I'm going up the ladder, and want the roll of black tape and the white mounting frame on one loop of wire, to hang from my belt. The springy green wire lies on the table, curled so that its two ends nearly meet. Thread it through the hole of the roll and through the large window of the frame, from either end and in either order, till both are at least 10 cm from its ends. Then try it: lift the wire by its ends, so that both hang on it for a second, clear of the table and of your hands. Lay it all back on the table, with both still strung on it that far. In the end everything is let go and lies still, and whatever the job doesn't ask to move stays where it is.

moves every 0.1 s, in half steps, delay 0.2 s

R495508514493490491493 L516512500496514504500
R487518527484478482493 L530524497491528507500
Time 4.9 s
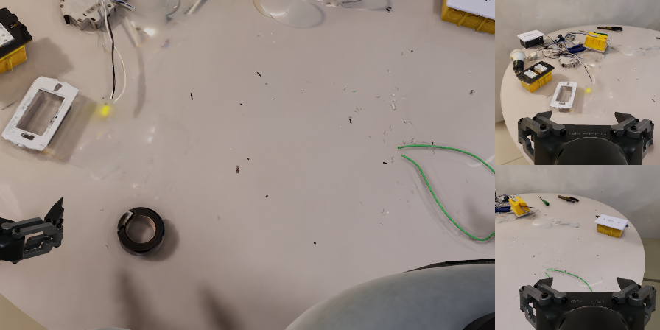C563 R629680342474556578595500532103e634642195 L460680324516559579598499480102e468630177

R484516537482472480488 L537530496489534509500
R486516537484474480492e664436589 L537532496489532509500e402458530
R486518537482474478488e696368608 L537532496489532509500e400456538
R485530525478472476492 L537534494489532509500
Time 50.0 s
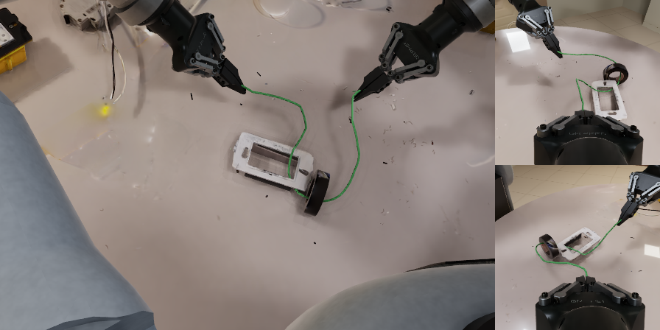C563 R566698374438567459444500583002e641594339 L529699373572566476469500405002e449591325

R490538523505486492499 L508538537504510504499e568540527
R482538520505484494499 L521536532502512504499e574544525
R489524513502490498499 L502524522502506504499
R493518511502494498499 L498518522504502502499
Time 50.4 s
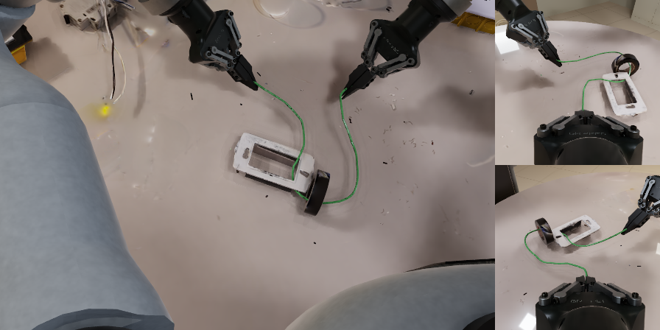C563 R564706379447571454434500575002e628602343 L535706380567567469459500409002e464601332

R493518511502492496499 L502518518502504502499
R489520509502492496499 L513518515500506502499
R489518507502494498499 L507516515502504502499
R493514505 L500512516
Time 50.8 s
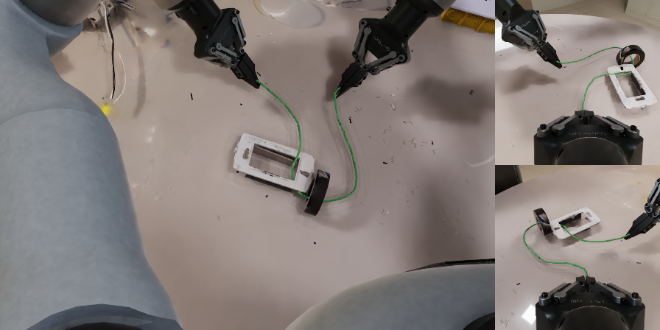C563 R563709381450573452431500572002e622607344 L535709382566568468456500410002e471607333

R491512505502496500499 L501510510502502502499
R494512503502494498499 L503510508
R494510501 L501512508500504502499
R492510501500496500499 L491516505500506504499e548502507
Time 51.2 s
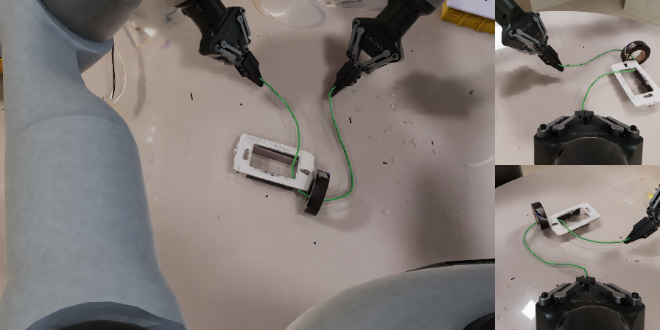C563 R563712383453574452428500570002e617611344 L538710385565568468455501411002e479611334

R494510501 L487518505501506506499
R494508501500498500540 L486514503502504504540
R498506498500498498540 L490508501500502502540
R498504496500498498540 L492506499498502502540
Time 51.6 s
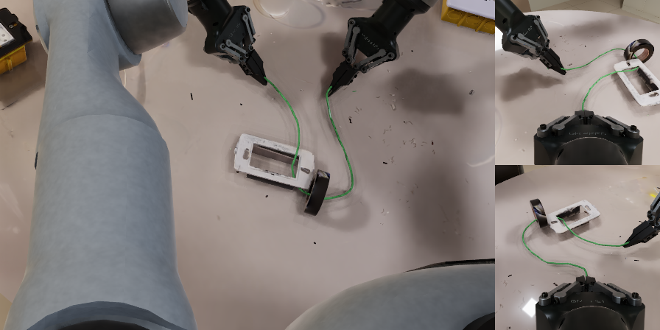C563 R562713383453574451428499569006e614613344 L538712386564569467454501411006e486611335

R496502498500498500521 L494504497498502502521
R496500498500498500509 L494506497498502502509e488500499
L496506500e484500498
R498502498 Le484500498
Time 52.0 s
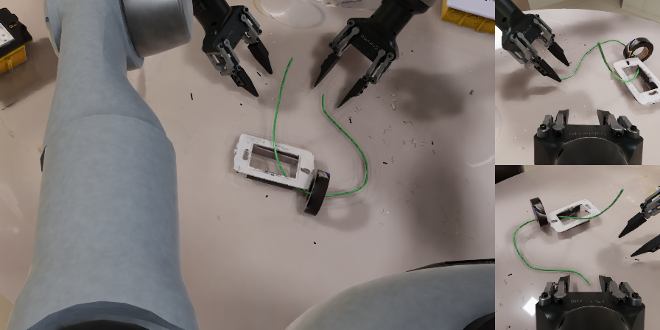C563 R562713383454574451427500568050e613613344 L537712386563570467453501412049e488611335

Le484500498
Le484500498
Le484500498
Le484500498
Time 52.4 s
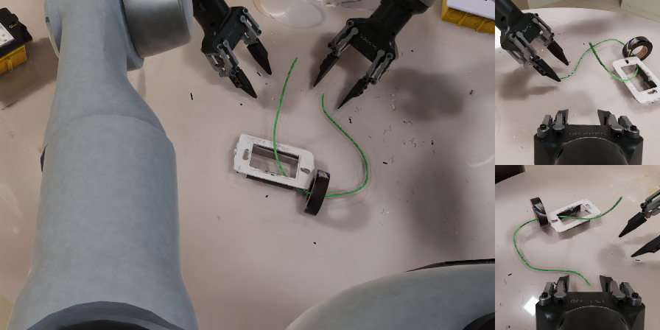C563 R562713383455574451427500568050e612613344 L537713386563570467453501412049e488611335

Le484500498
Le484500498
R513472513 L479470508500498500500
R525446527500502500500 L460440518
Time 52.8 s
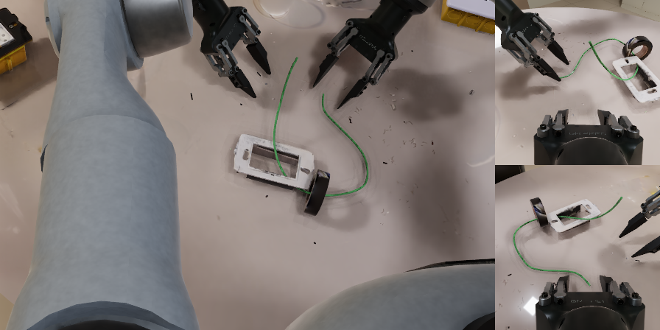C563 R562713383454574451427500568050e613611345 L537713386563570467453501412049e486609336

R540440526500512500505 L446428517500484498509
R545456515496518502505 L453440503500474498509
R538464502496524504510 L450452475494468497518e401382482
R532464499498528504507 L457456468494466495513e393400467
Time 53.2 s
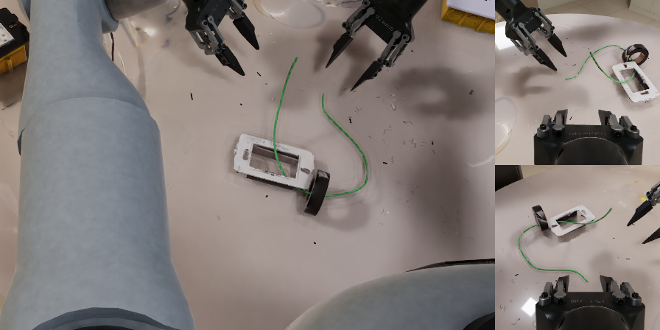C563 R567703387450574454432499573054e619603345 L528700390567570475463503407056e478595335

R535466491495528506511 L469448471497464492519
R531474487495526506508 L477454474497470494513
R523482488496520504505 L476472476496478498509e441454466
R521480488496518504508 L490490483496490500500e456486478
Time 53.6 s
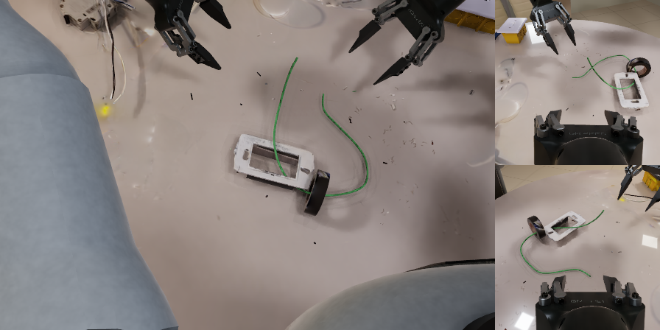C563 R572698388440571464447498585064e631594343 L520692387572568490484502401075e463578331

R519480492498520504508 L507490495
R523480492498520504506 L508494501
R513486493498512502500e540492480
R511490493498510502507e534498481
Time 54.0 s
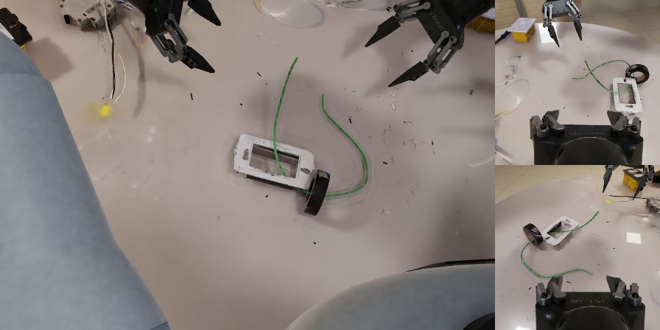C563 R577694387433569473461499592074e642588339 L517690385573568494491501400080e456574327

R504488496500510504507 Le481508492
R511490495498510502505 Le479510490
R510490497498510502500
R508490497500510502500
